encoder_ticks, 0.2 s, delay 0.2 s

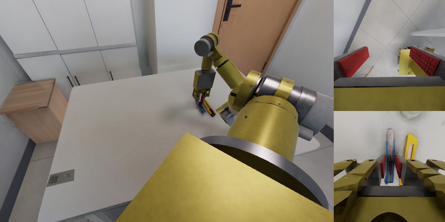R joints -87 48 -65 115 47 -127 -142, 284 -700 32, 0 0 -100, -61 -79 0, 19. L joints -122 -84 107 -116 -25 143 -32, 411 426 67, 0 -2 -100, -1 -100 2, 83. Torso joints 134. Base. Head -54 46. Camera 36 -52 644, 42 -56 -71, -81 -59 0
1054,2599,1304,3361,2586,600,433,19,659,1089,3268,727,1758,3674,1680,83,134,0,0,2048,1436,2568

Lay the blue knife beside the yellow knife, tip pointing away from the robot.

1045,2613,1305,3356,2560,609,421,11,659,1089,3268,727,1758,3674,1680,83,134,0,0,2048,1437,2568
